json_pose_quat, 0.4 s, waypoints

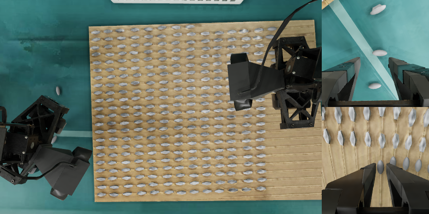R 63 -191 34, -4 2 -100, 100 7 -4, 6. L -33 245 31, -1 -4 -100, -87 50 -1, 29. Camera -5 10 686, 5 3 -100, 1 -100 -3
{"right": {"position": [0.063, -0.191, 0.034], "rotation": [0.023, -0.681, -0.732, 0.005], "gripper": 0.006}, "left": {"position": [-0.033, 0.245, 0.031], "rotation": [0.015, 0.500, -0.866, 0.012], "gripper": 0.029}}

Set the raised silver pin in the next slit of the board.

{"right": {"position": [0.063, -0.194, 0.029], "rotation": [0.015, -0.687, -0.726, 0.015], "gripper": 0.003}, "left": {"position": [-0.040, 0.249, 0.022], "rotation": [0.014, 0.467, -0.884, -0.007], "gripper": 0.028}}
